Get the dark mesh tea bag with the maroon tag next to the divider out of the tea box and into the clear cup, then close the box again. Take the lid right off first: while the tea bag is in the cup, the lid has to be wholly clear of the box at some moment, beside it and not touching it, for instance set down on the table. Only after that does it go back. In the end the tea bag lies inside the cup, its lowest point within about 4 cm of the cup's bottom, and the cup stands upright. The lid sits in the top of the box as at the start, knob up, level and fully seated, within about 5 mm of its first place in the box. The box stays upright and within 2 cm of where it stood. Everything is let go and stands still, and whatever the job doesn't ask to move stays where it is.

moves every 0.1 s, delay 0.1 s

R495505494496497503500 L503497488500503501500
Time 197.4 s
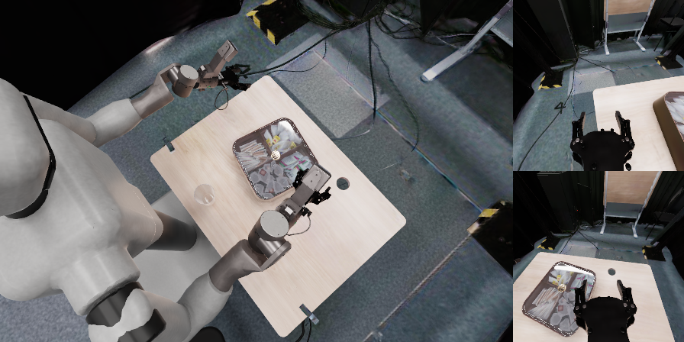C573 R547695304556557561573501432070e457689212 L491730413569558543552502415071e379689337

R491511488491495505500 L506494475499507502500
R493509487491495505500 L509493466499509503500
R493508489492495505500 L509493466500509503500
R493507490493495504500 L509493466500510503500
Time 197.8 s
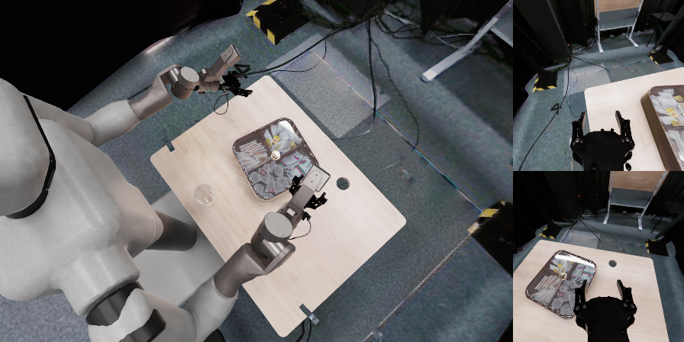C573 R543699300547566558578500437070e463687207 L494727403570561536544502410071e378689337

R494509487490496503500 L508494466499510503500
R494511485489495504500e546465462 L508494465499509503500
R495511485490495504500e537468472 L508494466500509503500
R497510486491496503500 L509496465500510503500
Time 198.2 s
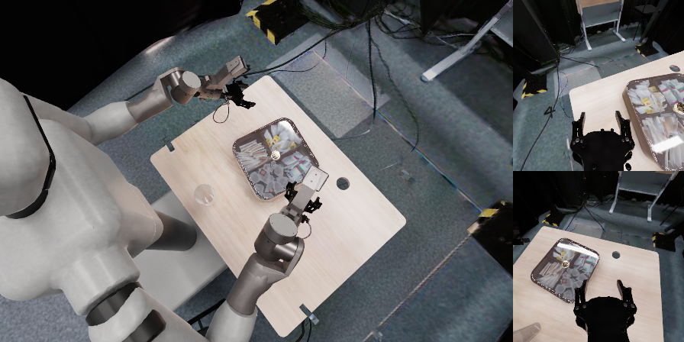C573 R539703296538576554582500442070e479676194 L498725389572565526532503405071e377689338

R495510487491495503500 L509497465500510503500
R494509487491495503500e525473486 L509496466500509503500
R496509487491496503500 L509497466499509503500
R496509488491496504500 L510497465499510503500
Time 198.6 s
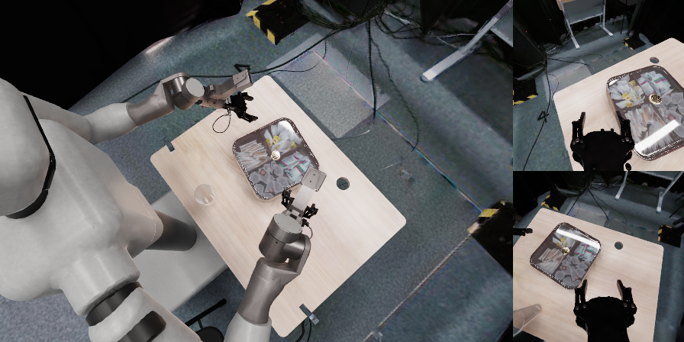C573 R535707291529584546586499448070e489666187 L501724375571568516519503402071e378689339

R495509488492496504500e522473493 L510498466500509503500
R497508487492496503500 L510499466500509503500
R496509487492495503500 L510501463499510503500
R495509488492495504500e519474498 L510501465499510503500
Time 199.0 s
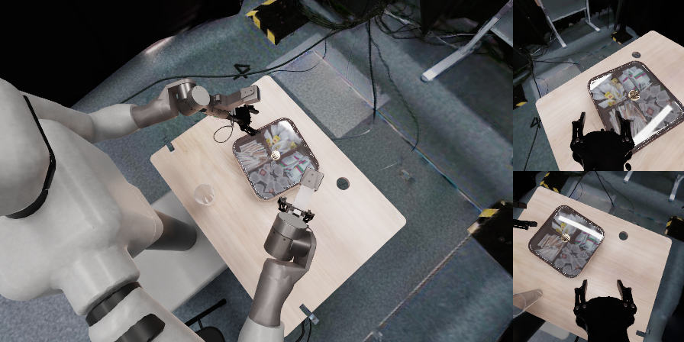C573 R532711286521590538589499454070e497657185 L505724361570572505505502400071e381688341

R494508489492496504500e519474500 L509502467500509503500
R499506490493497502500 L509502470500508502500
R500504493495497502500 L508503473499507502500
R497504494496498502500 L506503479500505502500
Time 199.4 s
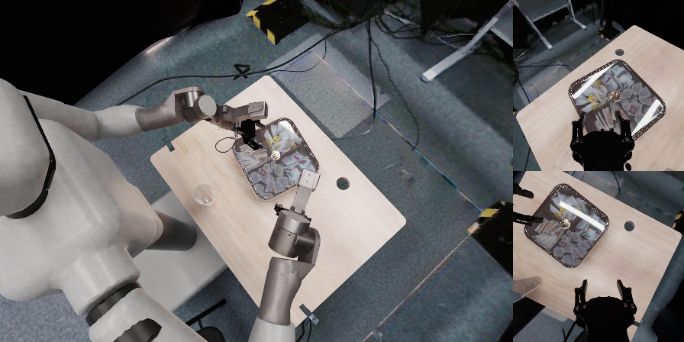C573 R530714282513594530591500460070e502649185 L508725348567574496493501400071e384687342

R499502496497499501500 L504501487500504501500
R501501498 L503501488499503501500
R503500498e506487499 L503502490500503501500
R501500498e506485498 L503502489
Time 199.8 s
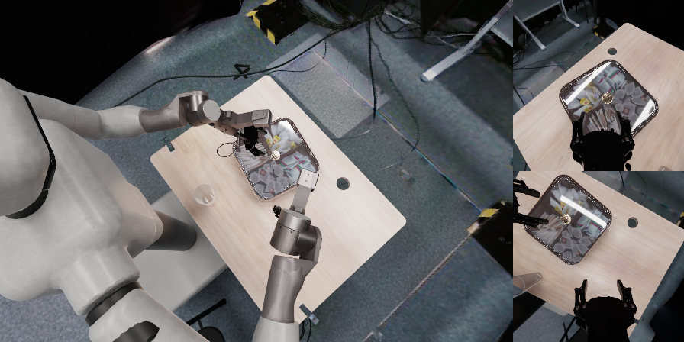C573 R529715281511596527592501461070e505646186 L510726343565575493488501401071e387687343

R502499498 L503501491500502501500
R502499500 L502501492500502501500e504498505
L502501492500502500500e503497506
Re504490500 L501502494500502501500
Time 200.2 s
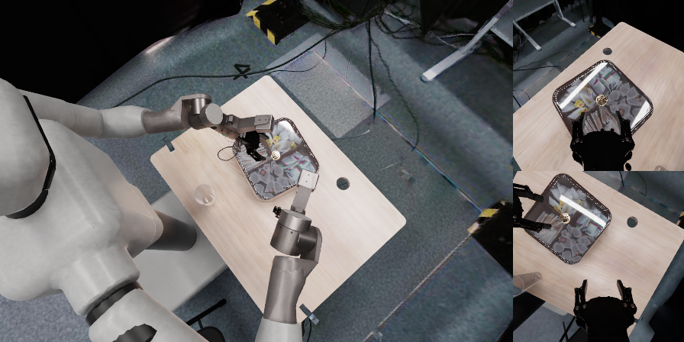C573 R529715281511596527592500461070e506643186 L511726339564576490485500401071e388687343

Re505488500 L501501495
R502499499 L501500497
L501500498
hold
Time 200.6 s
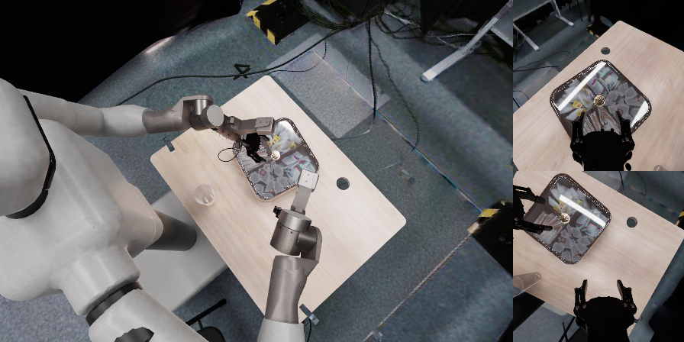C573 R529715281512596527592500461070e507640186 L511727338564577490484500401071e389686344

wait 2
L508507498500501500490
L515514497500501500490
L511511497500500500493
L509509498
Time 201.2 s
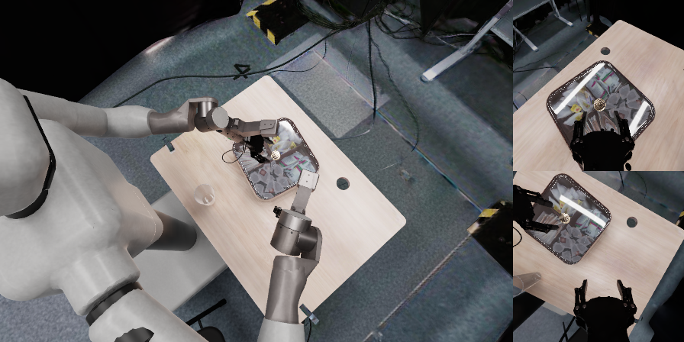C573 R529715281512596527592500461070e507640186 L514730337564576489483500401062e392686344

L510510499
L510510499
L508508499
L505504500
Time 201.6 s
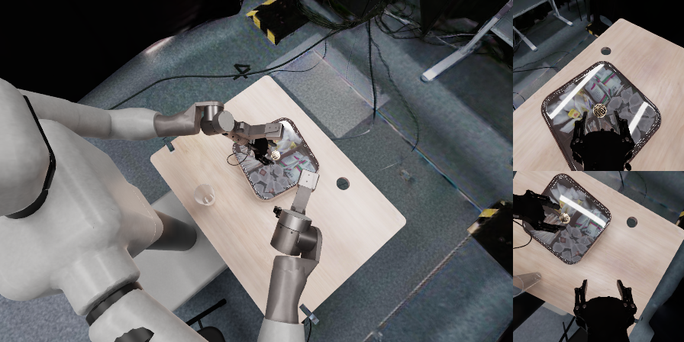C573 R529715281512596527592500461070e507640186 L518734336564576489483500401061e395686343

L504504500e504497505
L505504500e504497506
L504506501
L504507501
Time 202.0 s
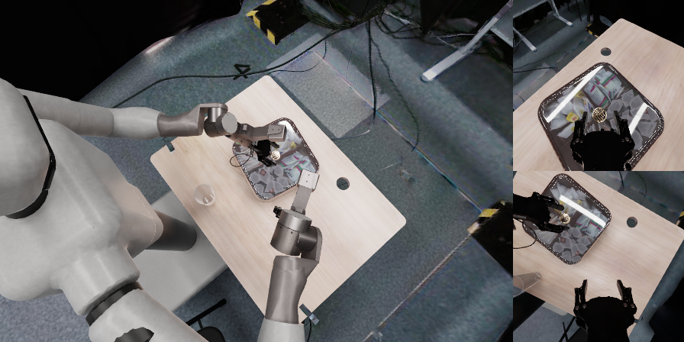C573 R529715281512596527592500461070e507640186 L520735336564576489483500401061e397685343

L505506499
L503503499500501500460
L501500500500501500460
L500500501500500500460
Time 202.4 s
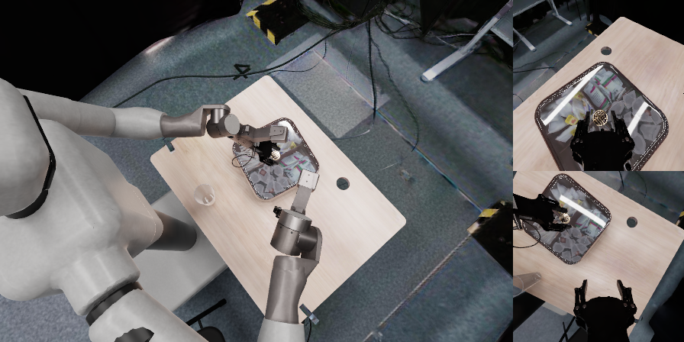C573 R529715281512596527592500461070e507640186 L521737336564576489483500401041e398685343

L500501501500500500468
L500500501500500500468
L500500501500500500468
hold
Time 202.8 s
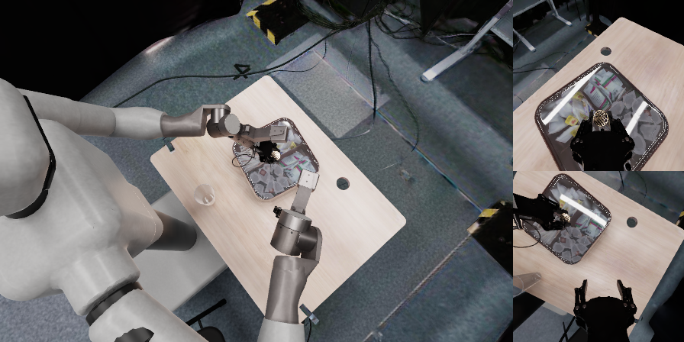C573 R529715281512596527592500461070e507640186 L521737336564576489483500402033e399684344

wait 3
R500500500500500500479 L500492500
R500500500500500500479 L500483500
R500500500500500500487 L498471505
L494465511
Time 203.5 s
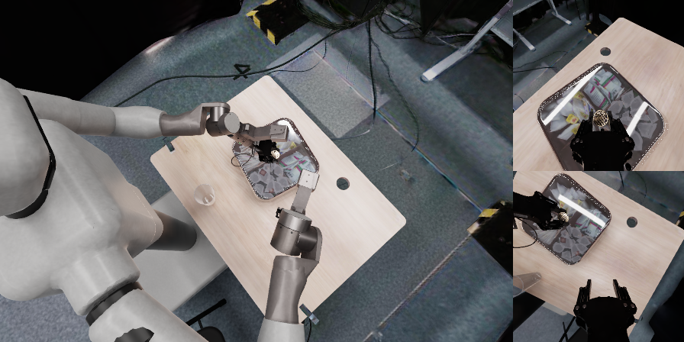C573 R529715281512596527592500461051e507640186 L521733336563577488482499402033e398684344

Re503491500 L496475510
R497501505e506495506 L491488516
R497500509498499500500 L482497523
R496501513 L477499532
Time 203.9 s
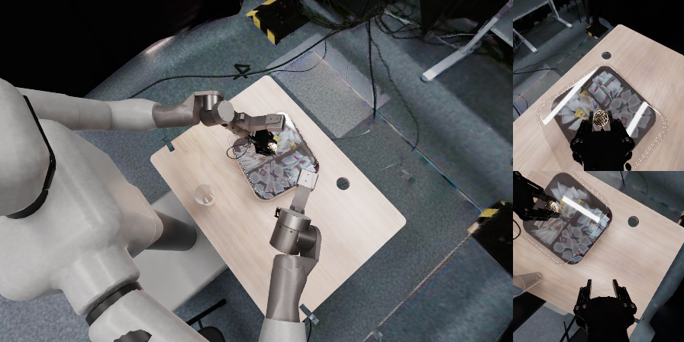C573 R528716282511596526592501461050e509639187 L517726341563576488482499402033e395683349

R498501509 L486499518
R495502511497499501500 L487499518
R492503517495498501500e513505525 L482498522e480491519
R489503525497497501500e515503530 L477499532e475489522
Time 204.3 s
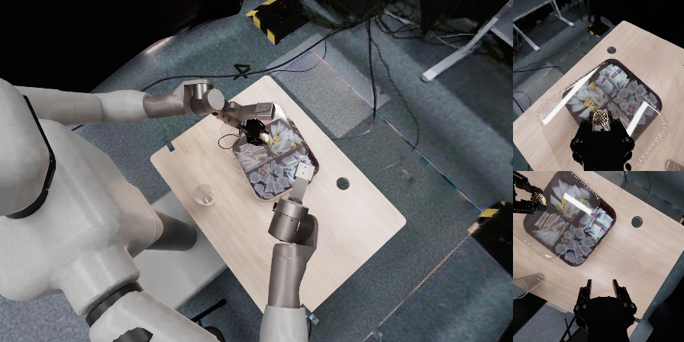C573 R526717286509597523592501462050e511642193 L510726349563576488482499402033e388682354

R497500515 L486499521
R496501516498499500500 L487498518
R493504519496499500500 L482499521
R489504525496498501500e513498534 L477499531
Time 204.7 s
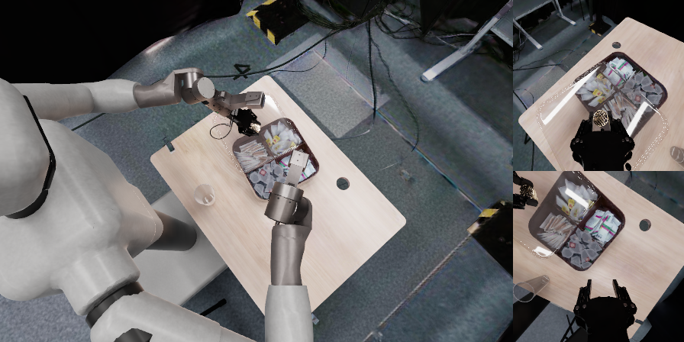C573 R523718293507598519593500463050e515644202 L503726359563576488482499402033e380678360

R494502515e511490521 L486499518
R498502514497498499500 L486499518
R493505519496498500500 L482499522
R489507524496497501500 L477500532
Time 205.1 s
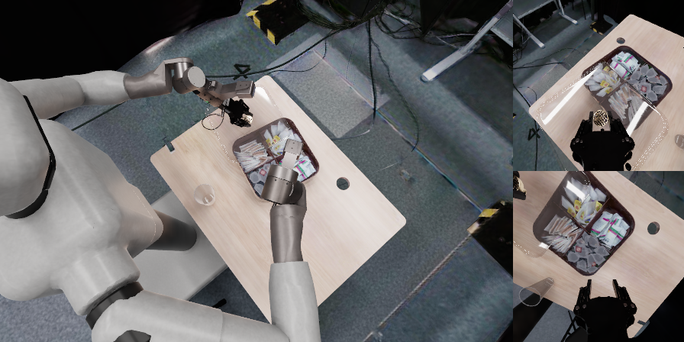C573 R519720300505599514594500465050e519643212 L496726367564576488482499402033e373675364

R495504514e507490522 L486500519
R495506513497499500500e507487522 L485501519
R495508517496499500500 L481501522
R491510522496498500500 L476503532
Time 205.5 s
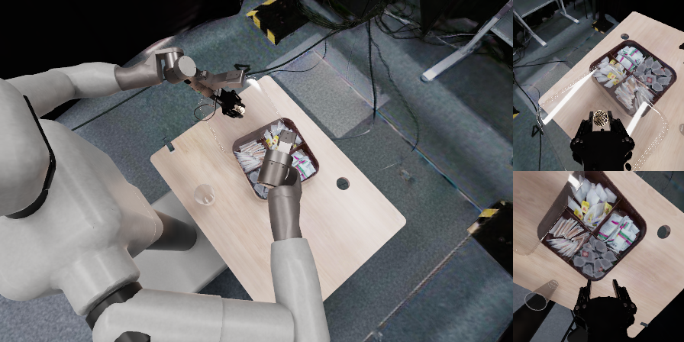C573 R515723307502599510594501466050e521641223 L489726376564576488482499402033e367671367

R495506513497498500500 L486502519
R495507512497498500500e502491522 L486504518
R495510513497499500500e502489526 L484506519
R494509514497498500500 L482508524
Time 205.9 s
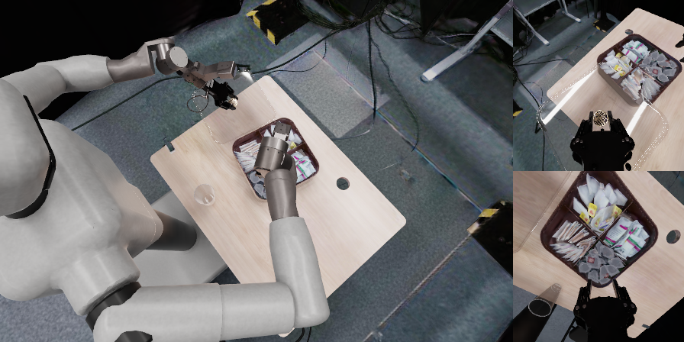C573 R512726313501600505595501468050e521641233 L482727384564576488482500402033e362668369

R496507512 L486506518
R496505508498499501500 L491503511
R496505505e501490514 L493503509
R496505505e501487514 L494503508
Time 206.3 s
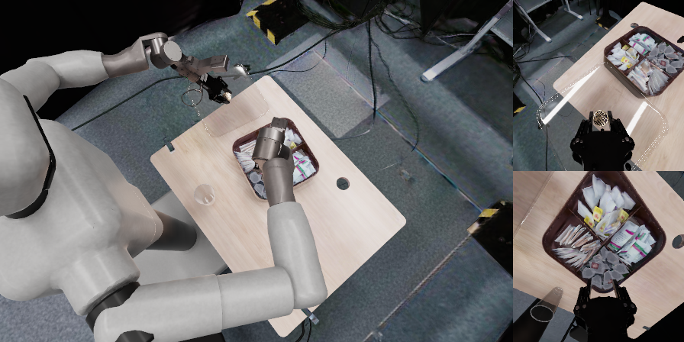C573 R511729317500600503595501469050e521640240 L477729391563576489482500402033e359665370

R500502504499499499500 L493503509
R499502504 L494503507
R498502504499499500500 L495503506
R497503503e500491511 L496502506
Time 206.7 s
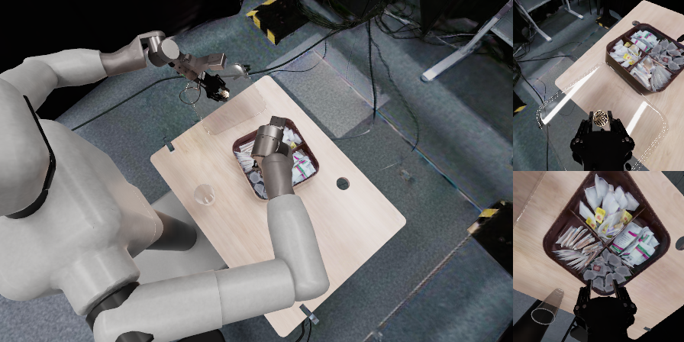C573 R510730318500600502595500469050e521637244 L475731394563576489482500402033e358664371

R497503503e500489511 L496502506
R501501503499499499500 L496502505
R500500502 L498501503
L499500502
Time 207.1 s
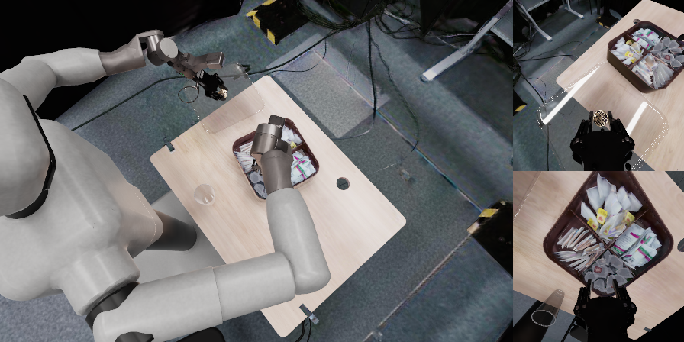C573 R510731319500600501595500470050e521634247 L473732396563576489482500402033e357664371

hold
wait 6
R500511501
R499520502
R497517500
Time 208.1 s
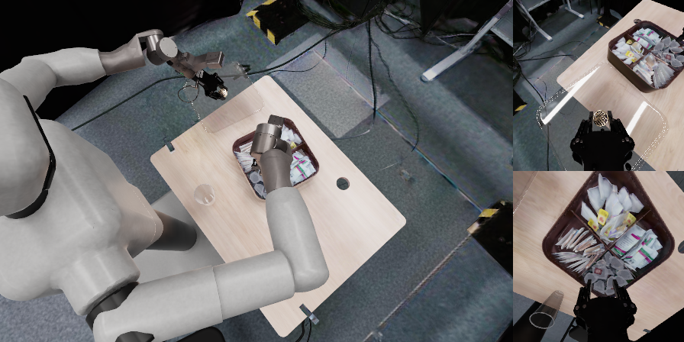C573 R510734320501600501596500471050e520635248 L473732396564576489483500402033e357664371

R498514500
R500514501e498498509
R499515500e498496510
R502510500
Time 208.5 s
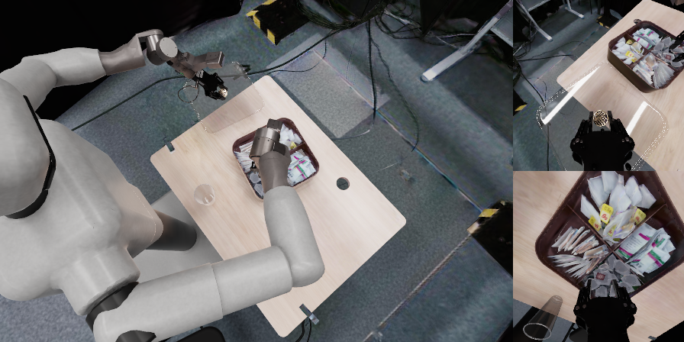C573 R508740320500600500596501470050e519637250 L473732396564576489483500402033e357664371

R502507501
R500507501
R500508500
R500509500e498497507
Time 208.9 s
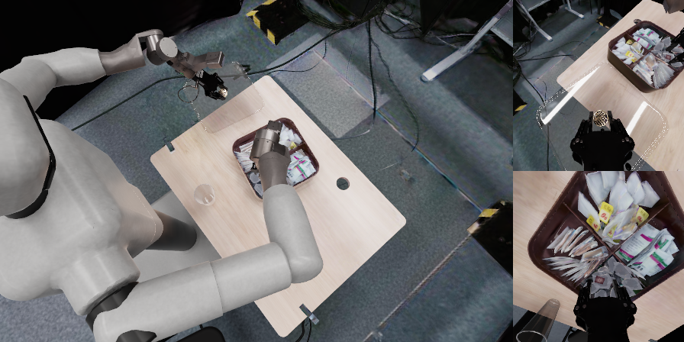C573 R509743320500600500596500471050e518637252 L473732396564576489483500402033e357664371

R500509500e498496508
R502504500499500500460
R501501501500500500460
R501500501500500500463
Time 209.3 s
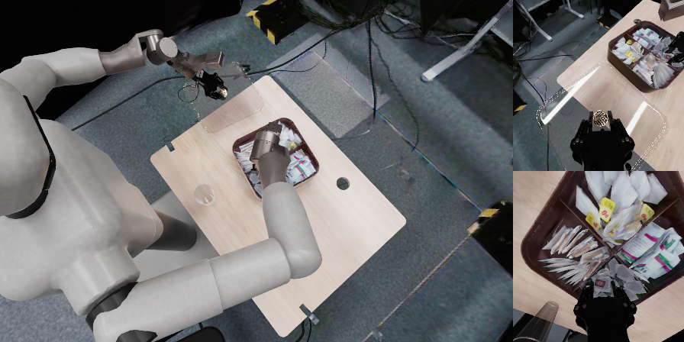C573 R509745320500600500596500470032e518637254 L473732396564576489483500402033e357664371

R500500501500500500472
R500500501500500500472
R500500500500500500472
hold
